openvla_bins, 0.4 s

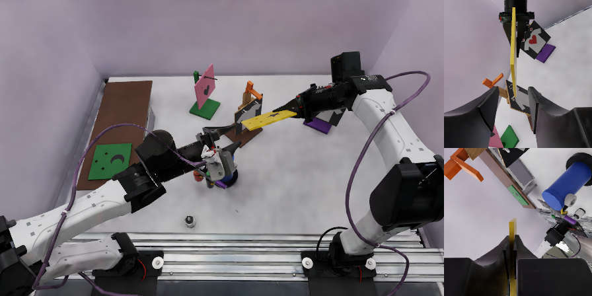R 159 -103 734, -72 6 69, 31 92 25, 5. L 31 -30 632, 91 -37 18, 33 91 24, 38. Camera 827, -3 -54 -84

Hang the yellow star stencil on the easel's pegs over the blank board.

107 97 128 203 144 147 0 109 115 125 51 155 90 111
